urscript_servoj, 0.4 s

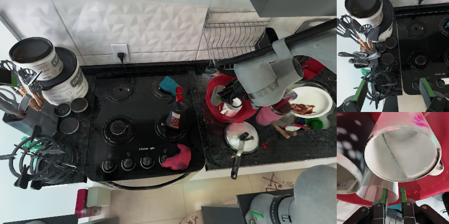R joints 129 -30 -125 -145 47 182 68, 508 -342 111, 31 37 -88, -88 47 -11, 26. L joints -5 -62 -9 -160 -3 127 -6, 352 333 469, 49 0 -87, -3 -100 -1, 91. Camera 75 -15 790, 47 -9 -88, -10 -99 5
servoj([2.2586, -0.5311, -2.1753, -2.5272, 0.8136, 3.1806, 1.1953]) # right
rq_move(183) # right
servoj([-0.0914, -1.0788, -0.1574, -2.7952, -0.0593, 2.2246, -0.1045]) # left
rq_move(0) # left

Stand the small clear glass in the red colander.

servoj([2.0182, -0.0860, -1.9616, -2.6372, 0.9390, 2.8422, 1.2293]) # right
